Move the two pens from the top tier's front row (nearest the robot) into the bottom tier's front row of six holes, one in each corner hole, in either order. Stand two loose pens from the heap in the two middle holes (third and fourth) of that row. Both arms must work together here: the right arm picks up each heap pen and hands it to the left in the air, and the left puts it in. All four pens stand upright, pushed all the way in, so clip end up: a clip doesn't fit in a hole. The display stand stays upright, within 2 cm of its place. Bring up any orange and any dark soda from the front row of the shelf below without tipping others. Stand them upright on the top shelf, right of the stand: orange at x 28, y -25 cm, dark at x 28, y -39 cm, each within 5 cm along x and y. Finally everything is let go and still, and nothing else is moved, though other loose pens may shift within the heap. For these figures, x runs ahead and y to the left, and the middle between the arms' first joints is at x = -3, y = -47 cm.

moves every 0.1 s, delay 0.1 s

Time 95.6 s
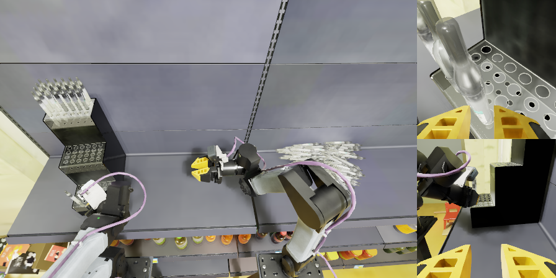C551 R490654341400501494494502600020 L404677324426547548556504583015

L501494505504500500500
L500494505504500500500
L504492502503500498500
L508490499502499497500
L511488497501500496500
L512485495501499496500
L512474494500503494500
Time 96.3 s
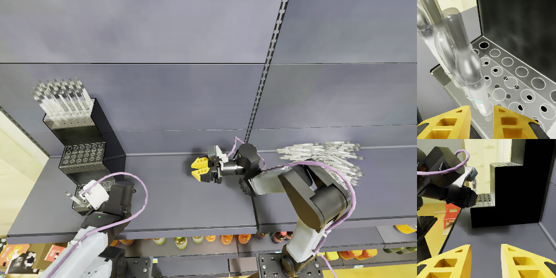C551 R490654341400501494494502600020 L407676323427548548558506581015

L513463493499507493500
L508445493498509491500
L506437493495511489500
L501431494492510489500
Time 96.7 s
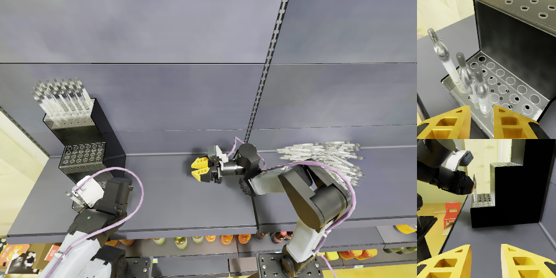C551 R490654341400501494494502600020 L409662322432550553562500579015

L497431495490510489500
L495433504491511490500
L494435514492513491500
L492443532495517493500
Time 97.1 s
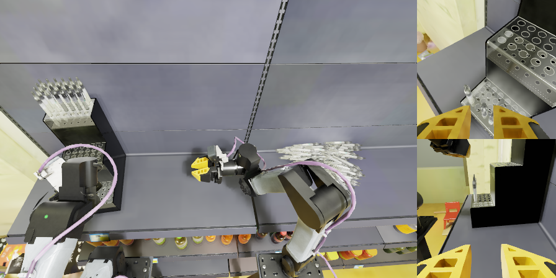C551 R490654341400501494494502600020 L404636321436556553562497578015

L489446546498520495500
L486454560502523498500
L485454571506526500500
L484453576511529504500
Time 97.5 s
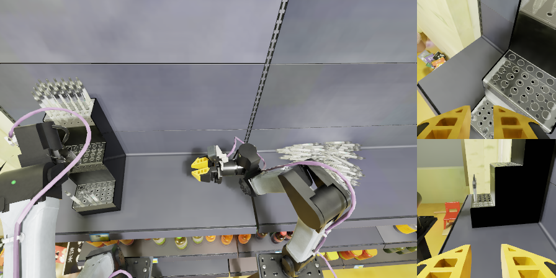C551 R490654341400501494494502600020 L395622331442563552568501573015

L483447579515530507500
L488447568517527508500
L492447558518524508500
L499457540516519506500
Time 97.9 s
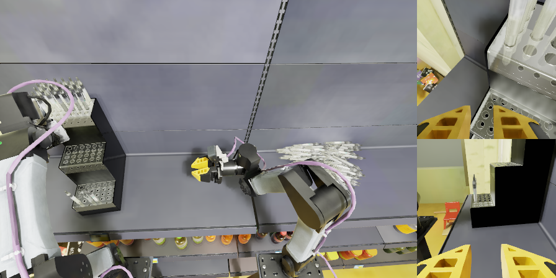C551 R490654341400501494494502600020 L387616350452562563581503559015

L502465527514514504500
L505471519512510503500
L505472516511508502500
L503473515512506502500
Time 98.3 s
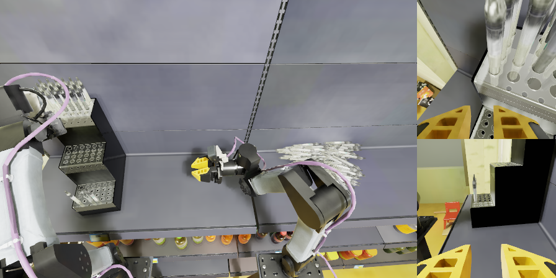C551 R490654341400501494494502600020 L386613354457559568586503552015

L503473515512506502500
L503478513510505501500
L502483509507504501500
L501490506505502501500
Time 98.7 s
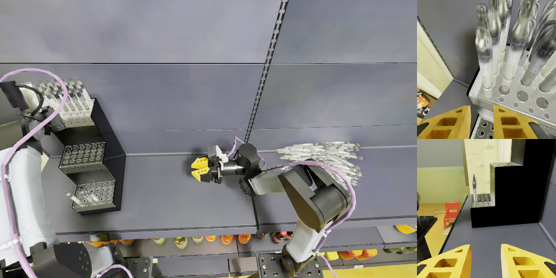C551 R490654341400501494494502600020 L387608357459553574588501548015

L500497503
hold
L500504499
L500505499
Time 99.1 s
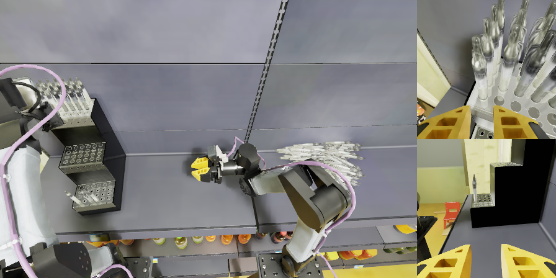C551 R490654341400501494494502600020 L387605359459549577588500547015

L500505499
L500505499
L500505499
L500505499
L500504499
L500502499
hold
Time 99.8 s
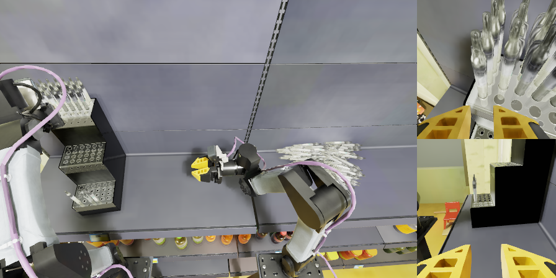C551 R490654341400501494494502600020 L387606359459550577588500547015

hold
L497504504499499499505
L494507509499499499505
L493508510
L492509512
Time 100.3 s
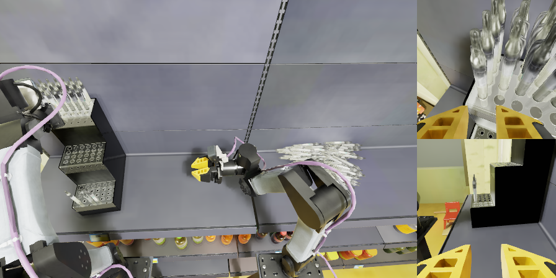C551 R490654341400501494494502600020 L386607360460551576588500547019

L493507511
L494504509
L494504509
L494504509
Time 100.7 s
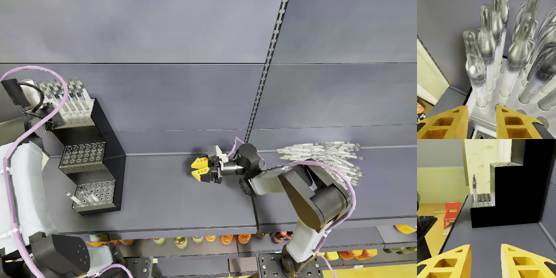C551 R490654341400501494494502600020 L385609362460551576588500547019

L494504508
L494505508
L494506509
L495505508
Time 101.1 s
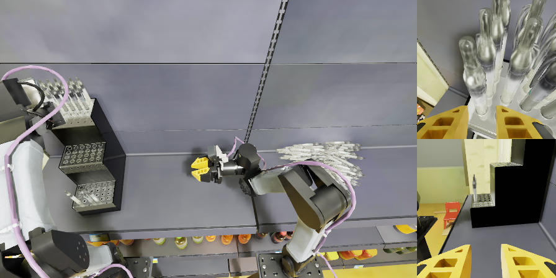C551 R490654341400501494494502600020 L384610364460551576588500547019

L495504506
L496503504
L497502503
L497502503
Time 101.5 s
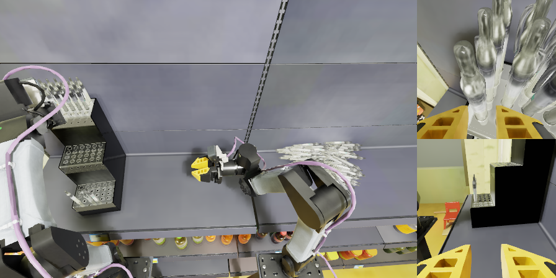C551 R490654341400501494494502600020 L384611365460551576588500547019

L497502502
L498502502
L498502501
hold
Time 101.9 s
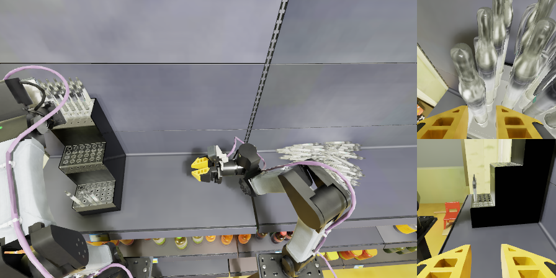C551 R490654341400501494494502600020 L383611365460551576588500547019

hold
L499500500500499500481
L499500500500500500481
L500500500500500500492
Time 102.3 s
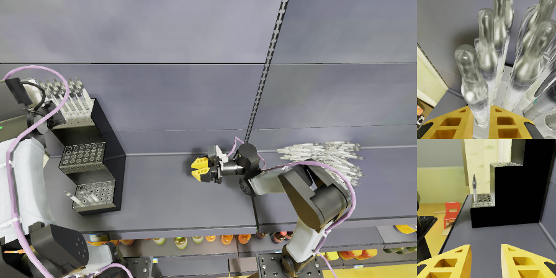C551 R490654341400501494494502600020 L383611365460551576588500547010

L500500500500500500492
L500500500500500500492
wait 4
L501491499501500501492
L501481497503500502492
L502471496505500502492
L503462495506500503492
L504455492507500504492
L505454491507500504492
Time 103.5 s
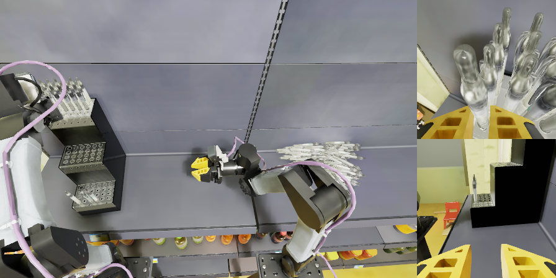C551 R490654341400501494494502600020 L383605365458547578588500547010

L516463478506502503492
L527471465504504502492
L542488447501506501492
L553498435500509501492
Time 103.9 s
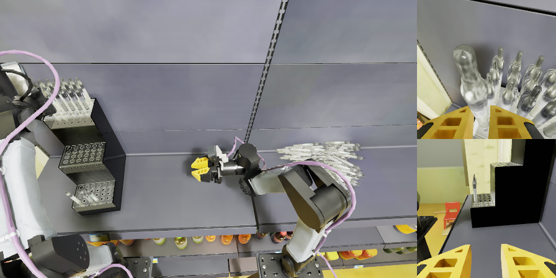C551 R490654341400501494494502600020 L385595361457540581588500547010

L557519435498511500492
L556535443497513500492
L551553454495514500492
L545562461495514500492
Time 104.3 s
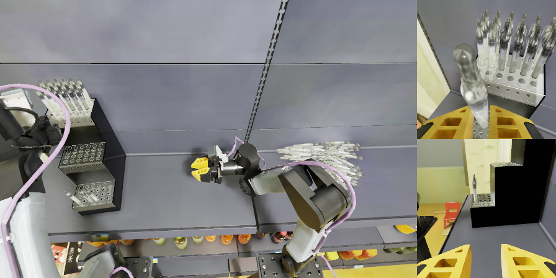C551 R490654341400501494494502600020 L400600341461537584590499543010

L540564466496514501492
L537561470498514501492
L531560479500513502492
L526559486502512503492
